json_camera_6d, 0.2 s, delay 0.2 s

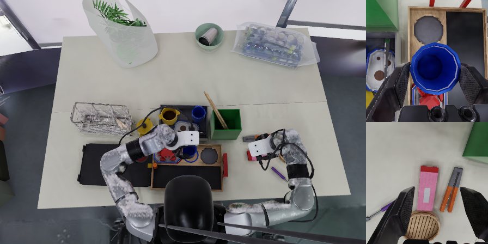R 285 101 1035, -24 25 94, -26 -95 19, 57. L 21 100 1016, 51 36 78, -3 92 -40, 58. Camera 1103, 0 -37 -93
{"right": {"position": [0.285, 0.101, 1.035], "rotation": [-0.935, 0.195, -0.296, -0.258, -0.947, 0.191], "gripper": 0.057}, "left": {"position": [0.021, 0.100, 1.016], "rotation": [0.859, -0.183, -0.479, -0.029, 0.915, -0.401], "gripper": 0.058}}

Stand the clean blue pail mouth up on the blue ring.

{"right": {"position": [0.306, 0.104, 1.054], "rotation": [-0.976, 0.151, -0.158, -0.192, -0.937, 0.291], "gripper": 0.056}, "left": {"position": [0.021, 0.100, 1.016], "rotation": [0.858, -0.182, -0.479, -0.030, 0.916, -0.401], "gripper": 0.017}}
